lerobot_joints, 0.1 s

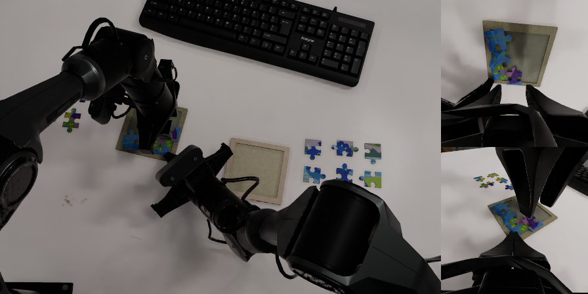R joints 65 129 -48 26 -46 -8, 270 95 14, 62 61 -50, 70 -72 0, 0. L joints -27 117 -76 -11 54 -103, 325 103 49, -6 -14 -99, 99 -14 -4, 39. Camera 7 -9 852, 33 2 -94, 3 -100 -1
{"right_j1.pos": 64.6, "right_j2.pos": 128.5, "right_j3.pos": -47.8, "right_j4.pos": 25.7, "right_j5.pos": -45.8, "right_j6.pos": -8.4, "right_grip.pos": 0, "left_j1.pos": -27.4, "left_j2.pos": 116.6, "left_j3.pos": -75.5, "left_j4.pos": -11.3, "left_j5.pos": 53.6, "left_j6.pos": -103.1, "left_grip.pos": 39}

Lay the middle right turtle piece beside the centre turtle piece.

{"right_j1.pos": 64.6, "right_j2.pos": 128.5, "right_j3.pos": -47.8, "right_j4.pos": 25.7, "right_j5.pos": -45.8, "right_j6.pos": -8.4, "right_grip.pos": 0, "left_j1.pos": -27.9, "left_j2.pos": 118.3, "left_j3.pos": -74.9, "left_j4.pos": -10.9, "left_j5.pos": 51.6, "left_j6.pos": -103.0, "left_grip.pos": 38}
